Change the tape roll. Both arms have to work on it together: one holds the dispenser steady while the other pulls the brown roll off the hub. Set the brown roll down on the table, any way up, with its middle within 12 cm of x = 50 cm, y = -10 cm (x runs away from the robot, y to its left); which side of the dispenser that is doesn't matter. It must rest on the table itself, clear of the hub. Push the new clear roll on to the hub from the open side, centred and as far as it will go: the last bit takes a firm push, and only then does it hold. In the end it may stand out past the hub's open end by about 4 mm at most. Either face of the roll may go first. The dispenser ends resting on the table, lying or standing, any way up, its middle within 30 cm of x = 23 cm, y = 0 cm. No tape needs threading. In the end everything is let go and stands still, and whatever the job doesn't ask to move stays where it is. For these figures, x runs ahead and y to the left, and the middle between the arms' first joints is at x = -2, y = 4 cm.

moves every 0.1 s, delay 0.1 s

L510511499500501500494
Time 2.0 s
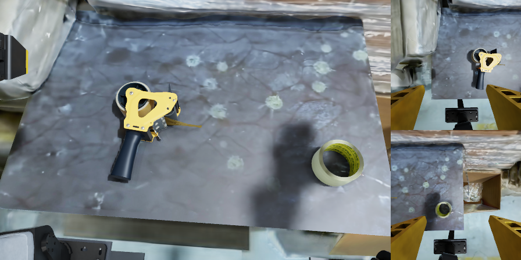C567 R591589304506588548600498491093 L416592317506589544600498491093

L519523498501502500494
L526530497501503500500
L526526498504502501500
L524522501507501501500
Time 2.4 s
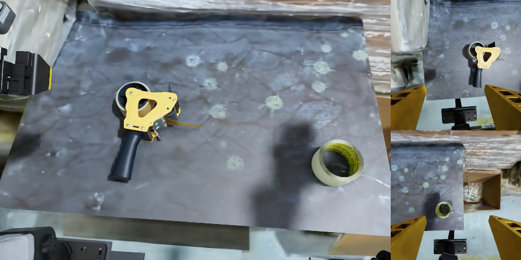C567 R591589304506588548600498491093 L423602315510591539599495486088

L523523503508500501500
L523524504507500501500
L524524505508500501500
L524523505508500501500
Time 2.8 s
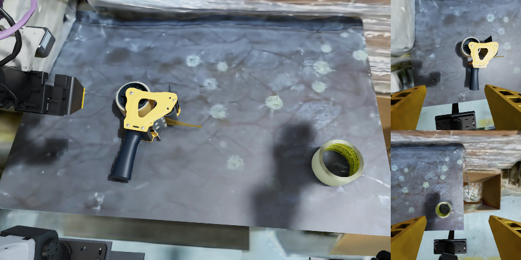C567 R591589304506588548600498491093 L432613314512591540598496480088

L523524505508499500500
L523523506508499500500
L523522506508499500500
L525522506508499500500
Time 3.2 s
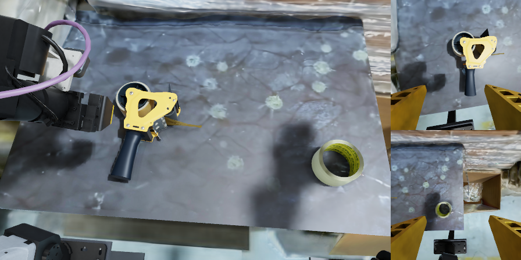C567 R591589304506588548600498491093 L441624312513591540597497476088

L525523507508499499500
L523522507507499499500
L515515508506498500500
L513513509506498500500
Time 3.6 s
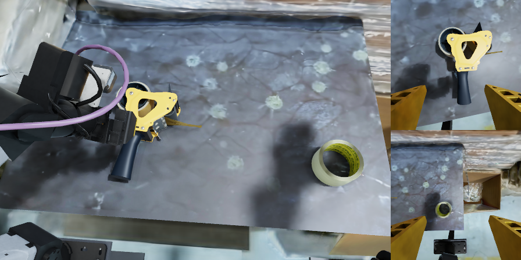C567 R591589304506588548600498491093 L449633311514590542596497472088

L512512508505498500500
L511514505504499501500
L510512505504499501500
L507509505504498501500
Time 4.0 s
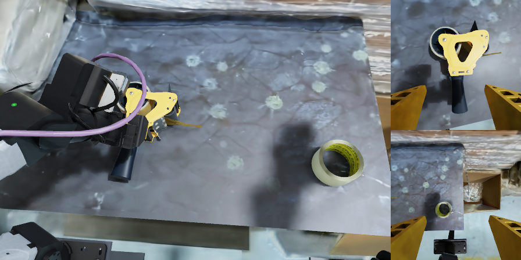C567 R591589304506588548600498491093 L453637312515589543596498471088

L506507505504498501500
L504507504503498501500
L504507503503498501500
L504508503
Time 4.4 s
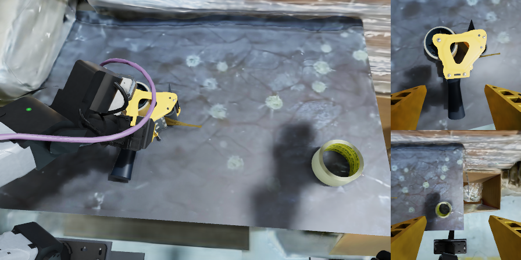C567 R591589304506588548600498491093 L456640312516588545596498471088

L504507503
L501505503
L499503503
L498502503
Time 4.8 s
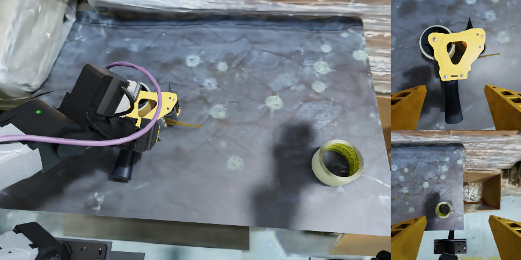C567 R591589304506588548600498491093 L458642312516588545596498471088

L498502502
L498502502
L497502501
L498501501
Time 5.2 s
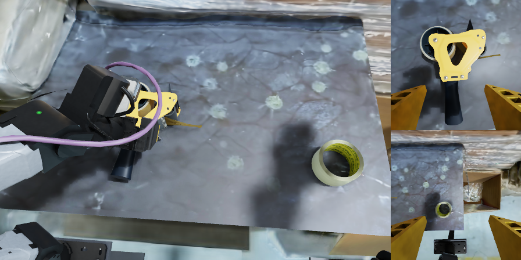C567 R591589304506588548600498491093 L458642312516588546596498471088

L498501501
hold
hold
hold
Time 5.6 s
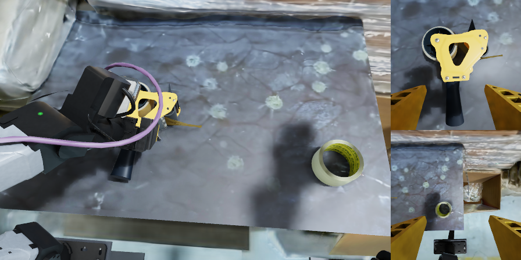C567 R591589304506588548600498491093 L457642313514587547596500472088

hold
L501515501
L501529503
L501535503
L503529507
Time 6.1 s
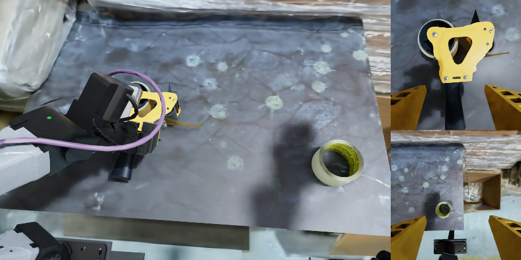C567 R591589304506588548600498491093 L457649312512588545596501472088

L506518511503500497500
L506513512504500497500
L505507509503500497500
L504506507503501498500
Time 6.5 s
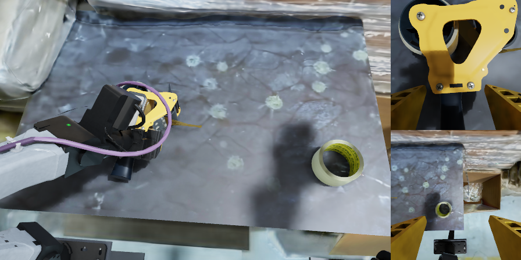C567 R591589304506588548600498491093 L457657313512589545596501472088

L503506507
L502508505
L501508504
L501507504
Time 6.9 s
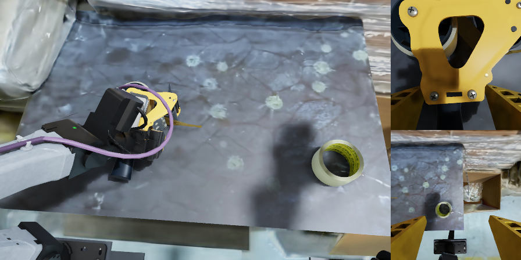C567 R591589304506588548600498491093 L458660314513588546596500472088

L501507505
L501507504
L501505504
L500502503
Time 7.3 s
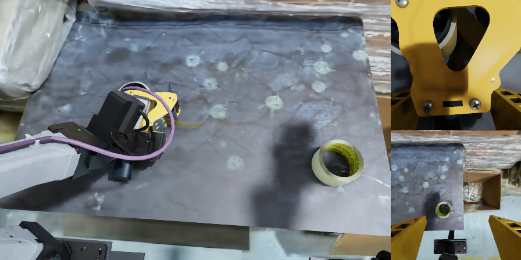C567 R591589304506588548600498491093 L458663314513588546596500472088

L500500503
L500499502
L500499502
L500499502
L500499502
hold
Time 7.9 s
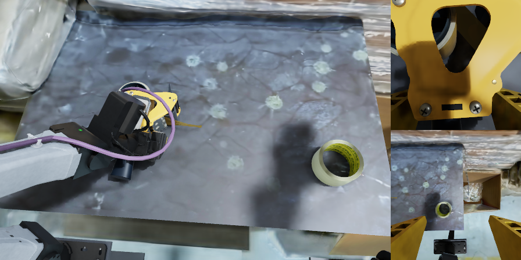C567 R591589304506588548600498491093 L459663314513588546596500472088

hold
hold
hold
L500501498
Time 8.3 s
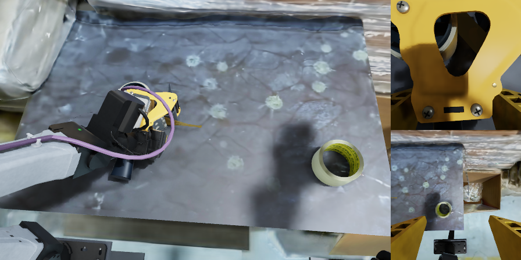C567 R591589304506588548600498491093 L458662315514587548596500472088

L500501498
L500501498
L500501498
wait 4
L499501499499500500460
L499501499499500500460
L499501499499500500460
L500501499499500500460
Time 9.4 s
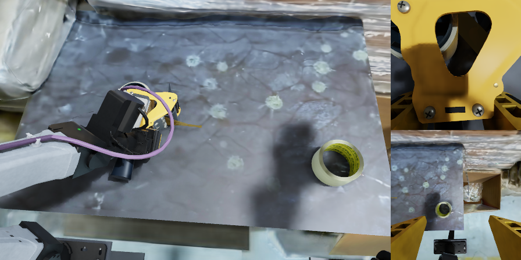C567 R591589304506588548600498491093 L458663315514587547596500472062

L500501499499500500460
L500501499499500500460
R492503503503498502500 L501486499497499498490
R485506505505497504500 L502471500495498495490
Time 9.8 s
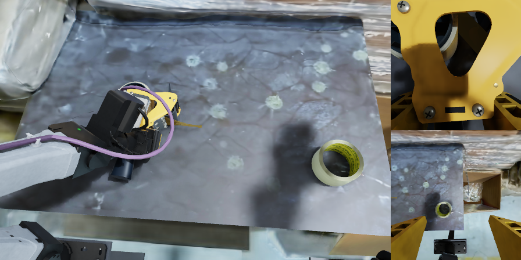C567 R591589304506588547600498491093 L458663315514587547596500472062

R478506507508495506500 L503456500493498493490
R480498507510496505500 L504458501496498493490
R475495510514495507500 L511454508497495487490
R469498513516494510500 L516453514497492481490
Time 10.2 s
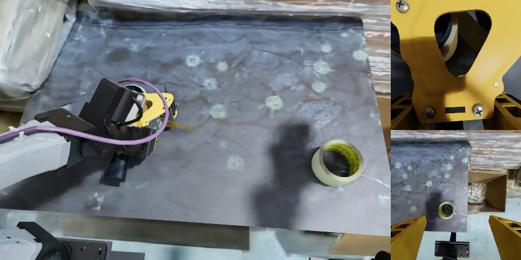C567 R587594305501587549600501495093 L457658312514592536596496473062

R462502515517492512500 L520451519495490476490
R460501517518491514500 L524449521496489473490
R460498519519491514500 L527450520495489472490
R460497520519491515500 L528453518493490472490
